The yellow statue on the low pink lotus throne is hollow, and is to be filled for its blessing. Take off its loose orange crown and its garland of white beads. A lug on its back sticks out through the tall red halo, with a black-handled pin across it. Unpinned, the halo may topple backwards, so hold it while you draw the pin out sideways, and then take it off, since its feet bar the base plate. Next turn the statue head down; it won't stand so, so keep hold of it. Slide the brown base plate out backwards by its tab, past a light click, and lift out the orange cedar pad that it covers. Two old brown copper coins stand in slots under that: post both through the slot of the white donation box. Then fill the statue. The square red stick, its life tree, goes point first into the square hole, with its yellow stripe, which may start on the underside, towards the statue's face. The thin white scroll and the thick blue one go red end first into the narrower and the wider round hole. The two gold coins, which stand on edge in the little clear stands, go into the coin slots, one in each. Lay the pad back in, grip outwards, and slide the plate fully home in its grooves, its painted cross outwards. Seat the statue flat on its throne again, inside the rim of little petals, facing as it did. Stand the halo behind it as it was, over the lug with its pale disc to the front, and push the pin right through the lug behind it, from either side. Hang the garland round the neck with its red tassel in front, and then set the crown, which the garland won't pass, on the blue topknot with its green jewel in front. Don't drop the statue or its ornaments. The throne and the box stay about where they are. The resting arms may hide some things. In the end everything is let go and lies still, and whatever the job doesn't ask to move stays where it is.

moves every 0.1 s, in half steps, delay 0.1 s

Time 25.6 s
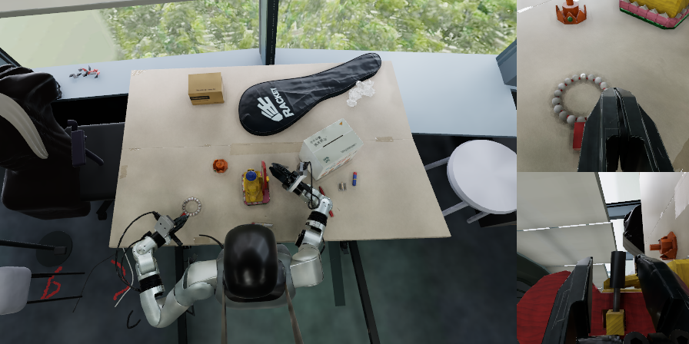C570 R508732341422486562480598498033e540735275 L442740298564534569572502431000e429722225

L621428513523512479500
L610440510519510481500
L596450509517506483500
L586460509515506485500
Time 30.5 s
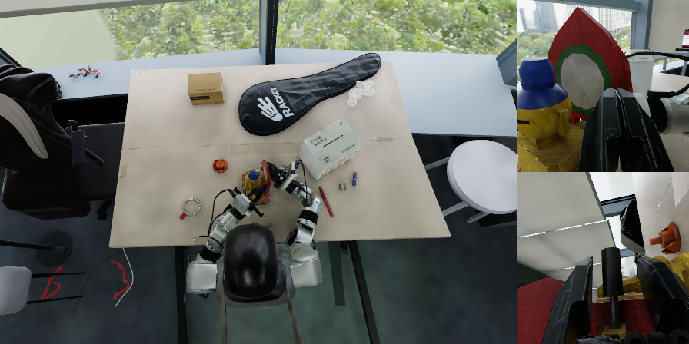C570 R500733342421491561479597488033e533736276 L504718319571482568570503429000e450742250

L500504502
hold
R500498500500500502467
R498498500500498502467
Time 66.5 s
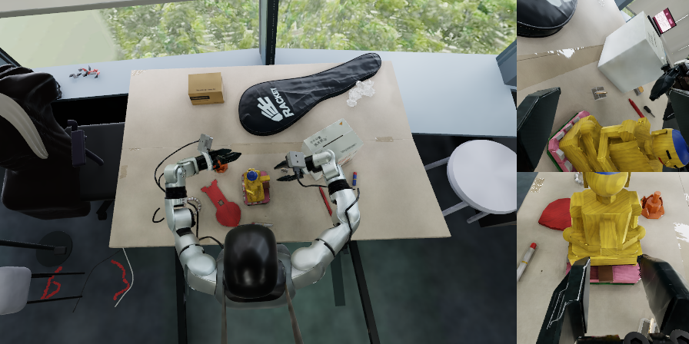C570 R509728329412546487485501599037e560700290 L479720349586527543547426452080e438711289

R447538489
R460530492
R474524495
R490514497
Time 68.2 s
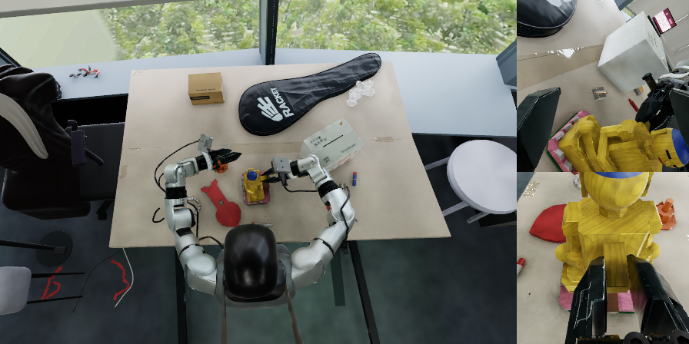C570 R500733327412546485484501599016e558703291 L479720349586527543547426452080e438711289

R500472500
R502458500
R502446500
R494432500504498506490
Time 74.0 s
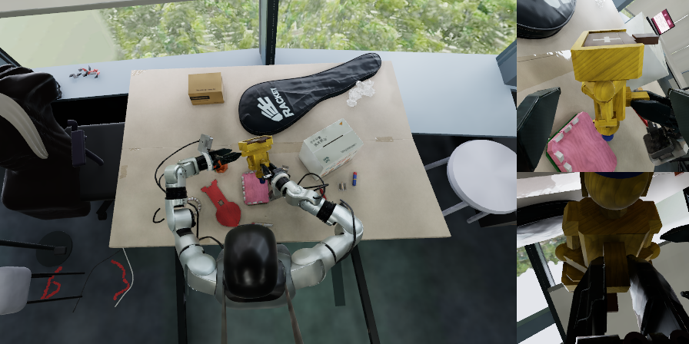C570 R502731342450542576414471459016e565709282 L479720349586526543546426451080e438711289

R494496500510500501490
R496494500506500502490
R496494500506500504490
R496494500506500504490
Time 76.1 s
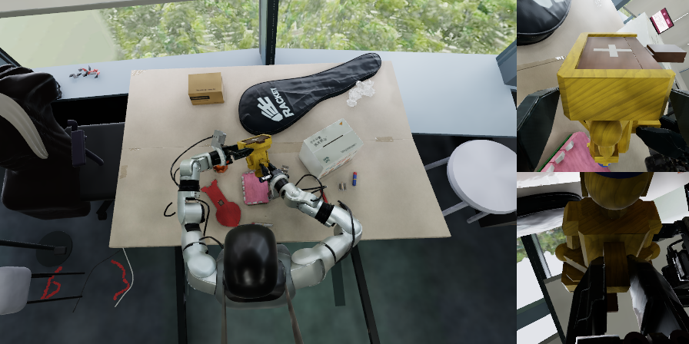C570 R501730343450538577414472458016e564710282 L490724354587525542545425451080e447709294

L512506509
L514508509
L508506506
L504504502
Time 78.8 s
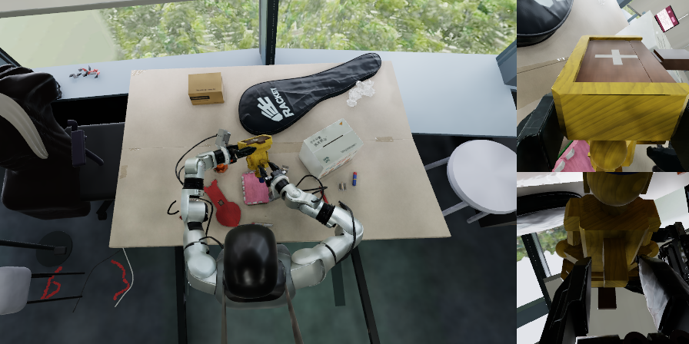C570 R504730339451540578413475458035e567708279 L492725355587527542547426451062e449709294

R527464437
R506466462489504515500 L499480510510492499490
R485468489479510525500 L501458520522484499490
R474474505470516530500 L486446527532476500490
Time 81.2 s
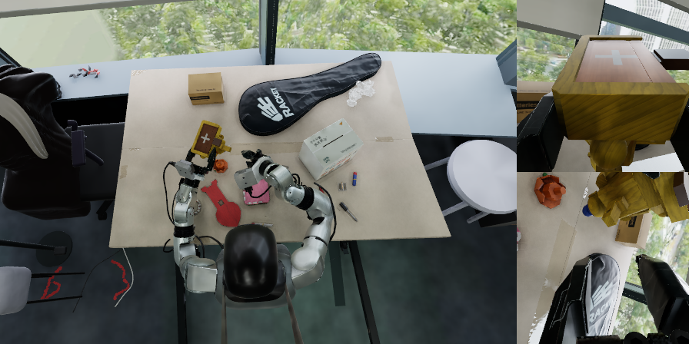C570 R485706339441560553478424561035e543706298 L456707349534474590590481460062e439735265

R479482511466518528500e473474515 L496504500
R479480511466518528500e477472513 L496504500
R477482509467518526500
R475486509467518526500
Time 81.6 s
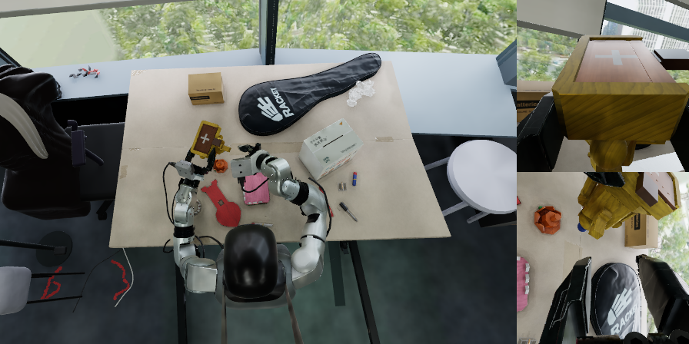C570 R481703340437560549495434575035e539703300 L455707349534474591591482461062e439735265

R475482509466518528500
R479478511466520528500
R477478511468520528500
R479480511471518524500
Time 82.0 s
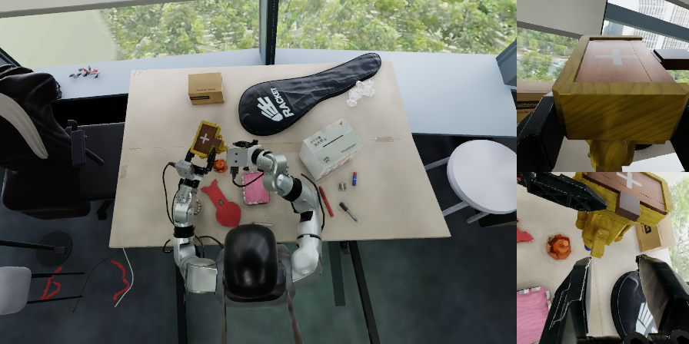C570 R477700341432558544514451586035e532701301 L455707349533474591591482462062e439735264

R483484509475516521500
R486484507479512517500
R490490503487508511500
R490490503487506509500
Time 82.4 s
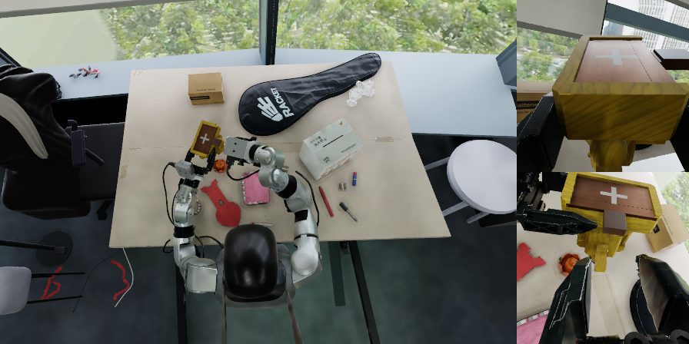C570 R474697343429556542526465590035e528699302 L455707349533474591591482462062e439735264

R488488503487506509500e490484501
R484486503485508513500
R484490501485508513500
R490494499490506507500
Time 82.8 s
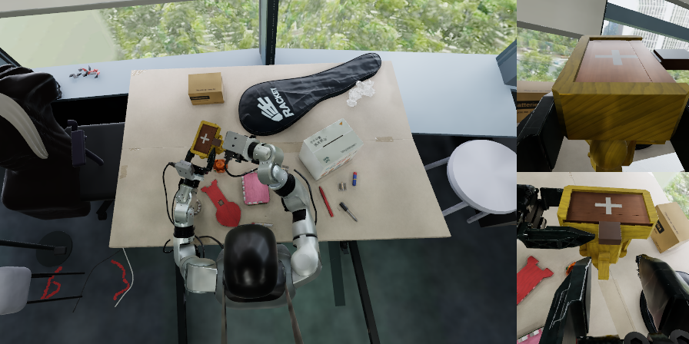C570 R472696343426554541533476591035e526697302 L455707349533474591591482462062e439735264

R494494500
R496496498
R494496498
R494496498
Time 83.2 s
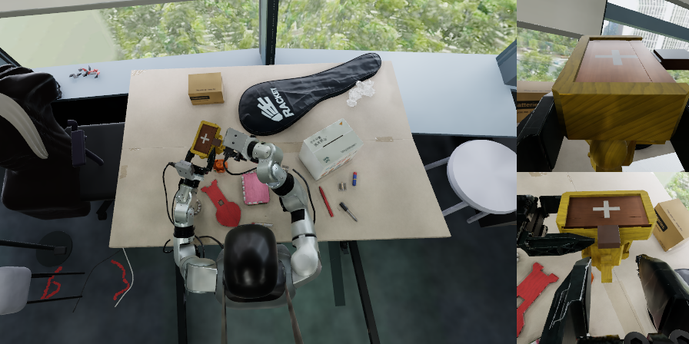C570 R472696344426554541534478591035e525697302 L455707349533474591591482462062e439735264

R494496498
R496498498
hold
hold
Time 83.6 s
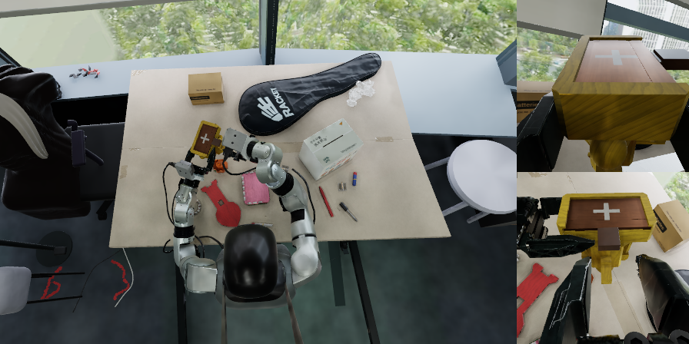C570 R472695344426554541534477591035e525696302 L455707349533474591591482462062e439735264

hold
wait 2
R483512509
R469522518500502498500
R465528522
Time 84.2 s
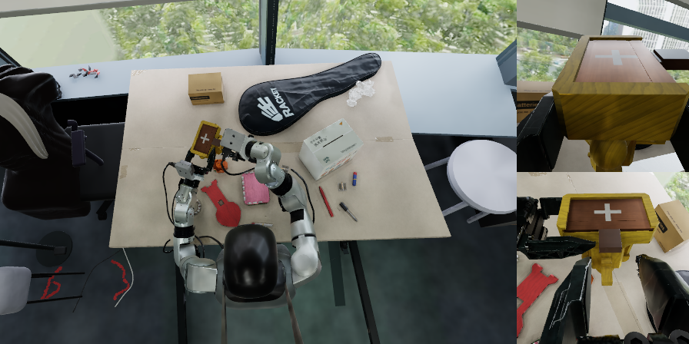C570 R468697344426555540533477592035e523697301 L455707349533474591591482462062e439735264

R473524525
R481516521
R487512517
R495504512
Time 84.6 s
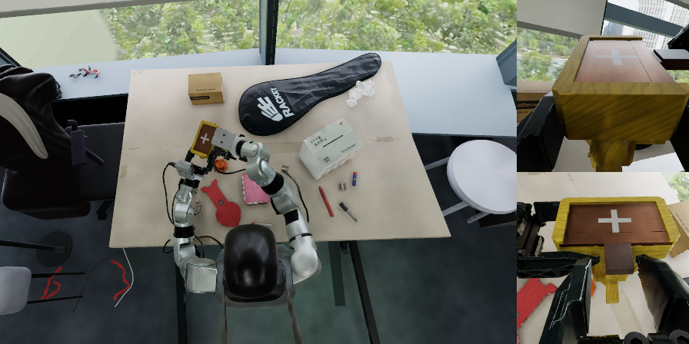C570 R464701347427555540534478591035e519698301 L455707349533474591591482462062e439735264

R500500506
R502496502
R502496502
R502496502502500500465
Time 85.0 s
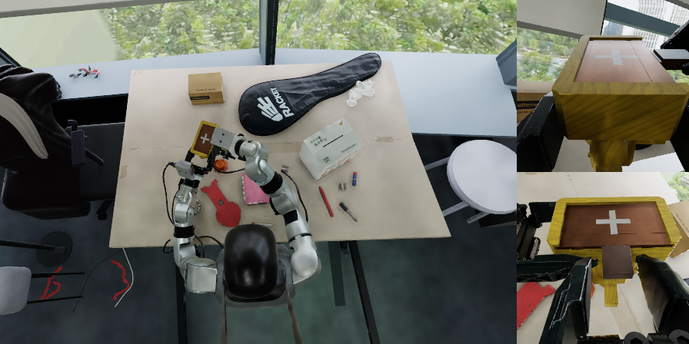C570 R464702348427555541534477591028e518698300 L455707349533474591591482462062e439735264

R502496502502500500465
R502496500502500500478
R502498500502500500478
R502498500502500500478
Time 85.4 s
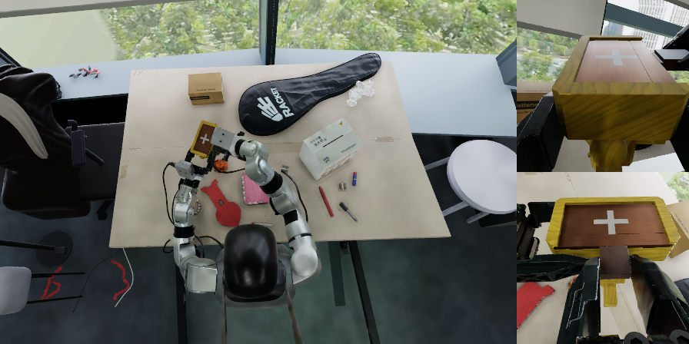C570 R464701348427555541534477591022e518698301 L455707349533474591591483462062e439735264

R510498499
R518498495
R533494486
R547492483
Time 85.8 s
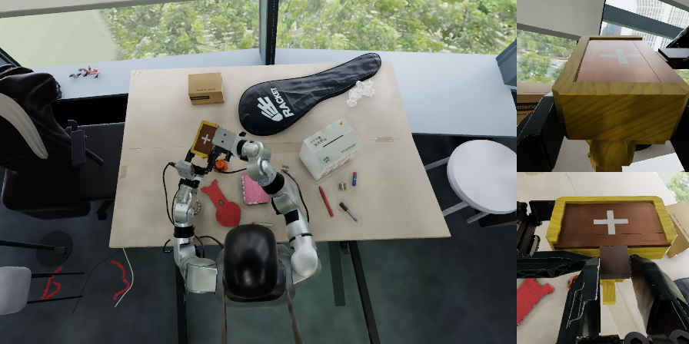C570 R467700347427555541533477591022e521699301 L456707348534473590590483461062e439735264

R547492481
R541492482
R533494486
R527496487
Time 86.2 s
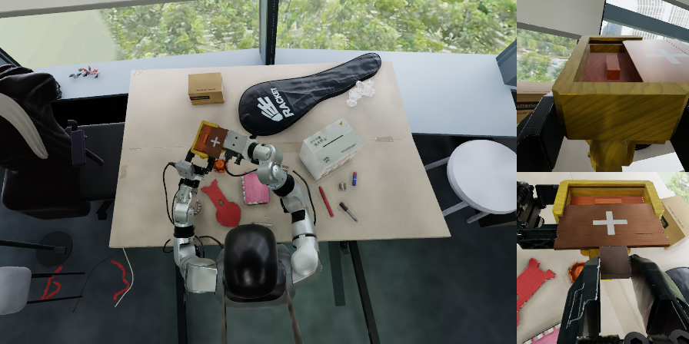C570 R474699344427555541533476591022e527699302 L455707349533474591591483462062e439735265

R521498489
R517498491
R513500491
R513500491
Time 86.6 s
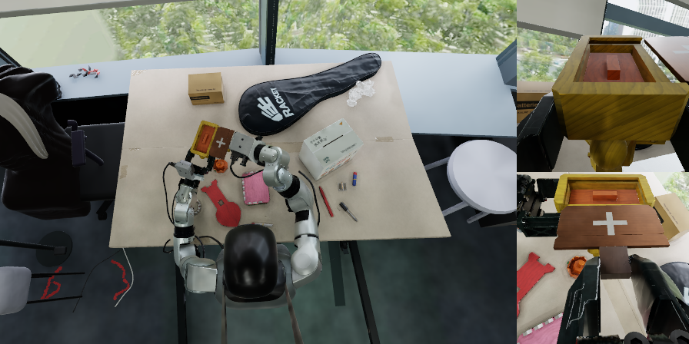C570 R478697342427554542534475591022e530699302 L455708349533474591591482462062e439735265

R515502491
R515502491
R508504494
R504506496
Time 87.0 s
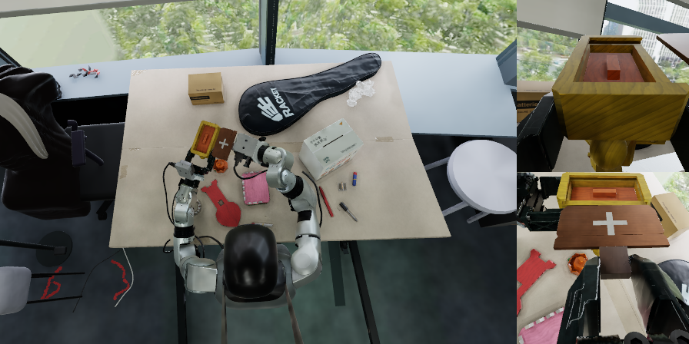C570 R480696341427554542534475591022e532699302 L455708349533474591591482462062e439735264

R500508498
R500508500
R500508500
R500508500
R500506500
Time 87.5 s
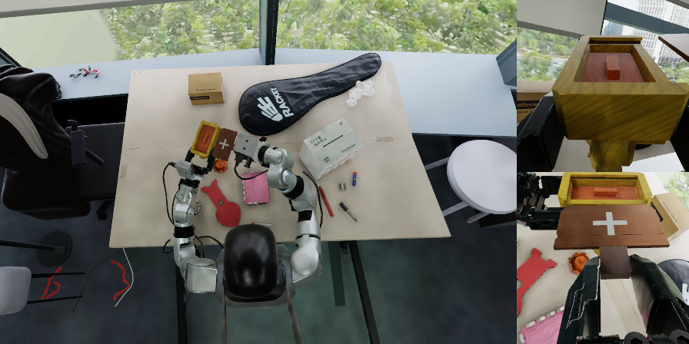C570 R480697341427554542534475591022e532699302 L455708349533474591591482462062e439735264

hold
hold
hold
hold
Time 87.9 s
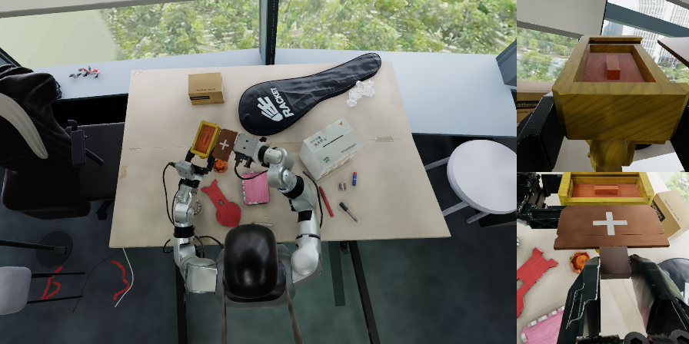C570 R480698341427555541534477591022e534702301 L455707349533474591591483462062e439735264

hold
R520510501500502508490
R540518502501502514490
R552518501505502518490
R552508501509500519490
R550520495507506516490
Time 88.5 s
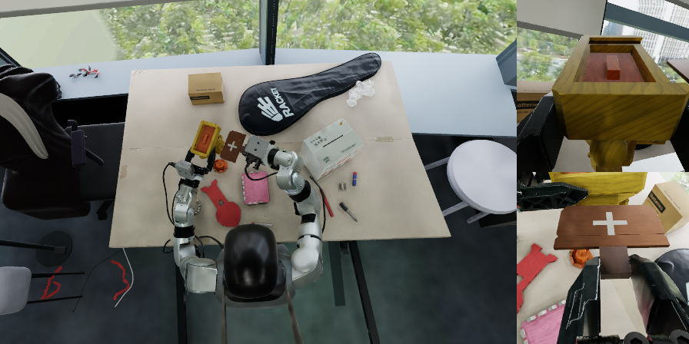C570 R488703342424549542538481591022e538709298 L455707349533474591591483462062e439735264

R551534489505510516490
R549542483505512516490
R547544479505514514490
R543544476505516510490
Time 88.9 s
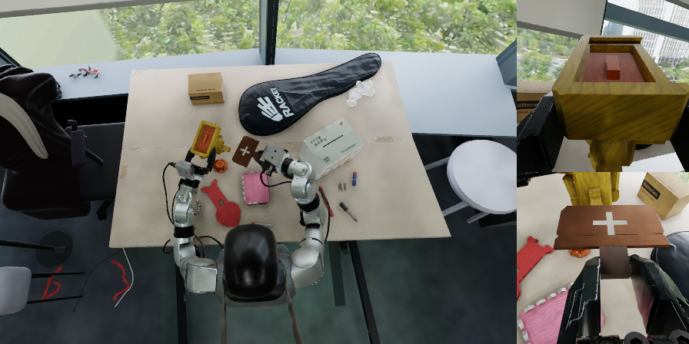C570 R497713339423543547546487588022e543721290 L455707349533474591591483462062e439735264

R543546474503518510490
R544544472504522508490
R544544470504522506490
R544544468504524504490
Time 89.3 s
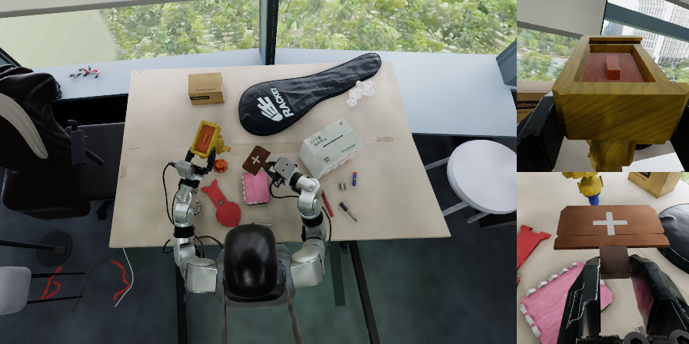C570 R505723334427539556558492581022e544731278 L455707349533474591591483462062e439735264

R544544466502524504490
R544542462502524504490
R546542460502524504490
R546540458502524502490e493518407
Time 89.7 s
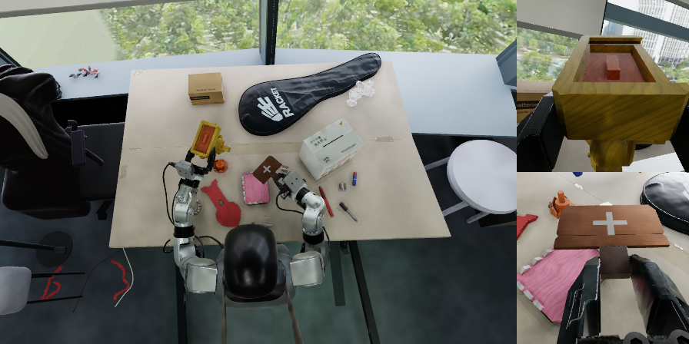C570 R514734328436539566571498570022e543738263 L455707349533474591591483462062e439735264

R548536459502526500490e491510407
R540532456502522502490
R541528454502522502490
R545528452502524502490
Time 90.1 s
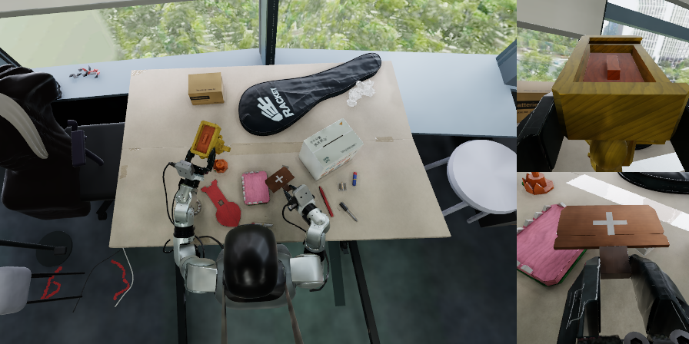C570 R524742321448540576583500556022e540739247 L455707349533474591591483462062e439735264

R543524454502522500490
R540524456502522500490
R542528456502522500490
R524518471502514500490e480484457 Le500500500
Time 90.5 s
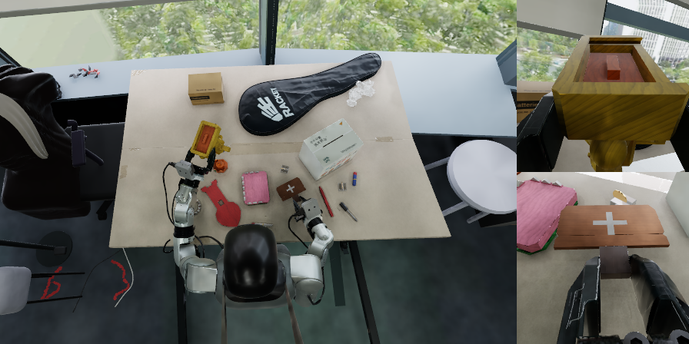C570 R534749312463541583592502540022e535737234 L455707349533474591591483462062e439735264

R517512479502508500490
R503504488e503490480 Le500500500
R499528488
R494524494e503492484 Le500500500
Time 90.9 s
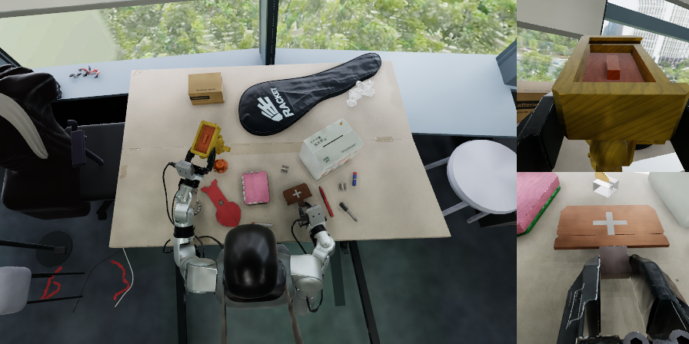C570 R537751311466541585593501536022e533736230 L455707349533474591591483462062e439735264

R490538493
R488526495
R488522493
R488514493
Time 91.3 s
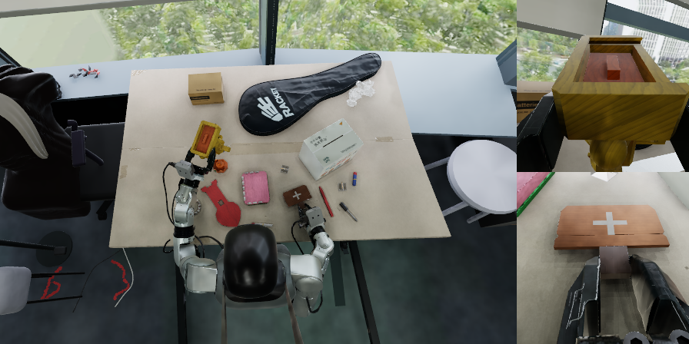C570 R537757311466541585593501537022e533735230 L455707349533474591591483462062e439735264

R490510493
R490504495
R490500495
R490500493
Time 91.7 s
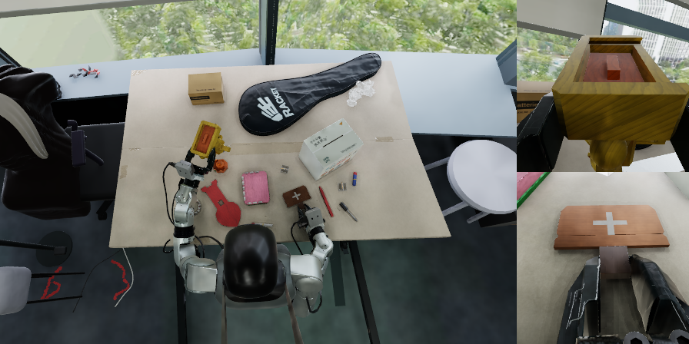C570 R537758311466541585593501537022e533735229 L455707349533474591591483462062e439735264

R490500493500498502514
R490500493500498502514
R497484482500498502513
R506468472
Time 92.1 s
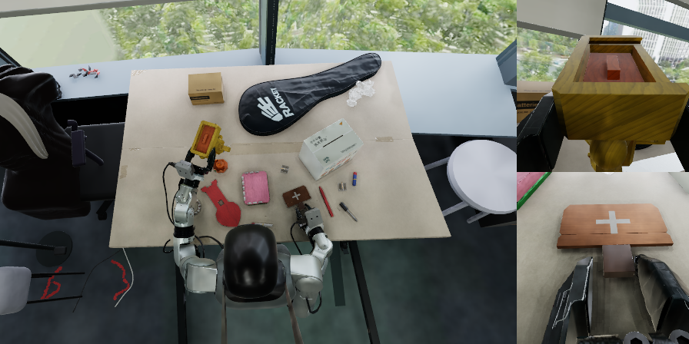C570 R536758310465541584593502537034e532735228 L455707349533474591591483462062e439735264

R512458467
R516456467
R511470479
R507484490
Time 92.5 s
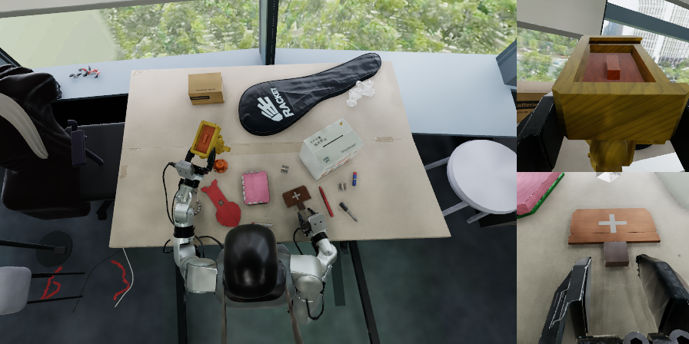C570 R538752304465540585593502538035e532732224 L455707349533474591591483462062e439735264

R502496496
R502498496
hold
hold
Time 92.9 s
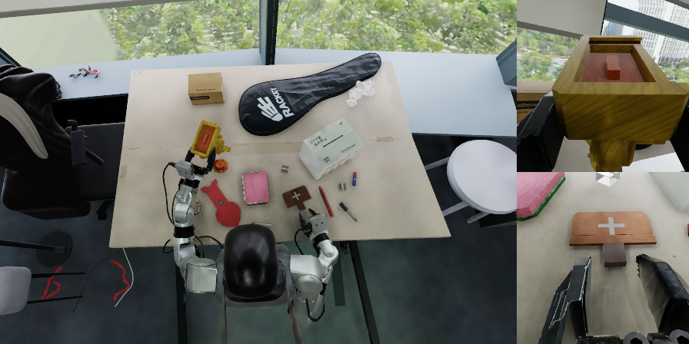C570 R538751304465540585593502538035e533732224 L455707349533474591591483462062e439735264

hold
hold
hold
hold
R483480513510490505485 L512500473507506510490
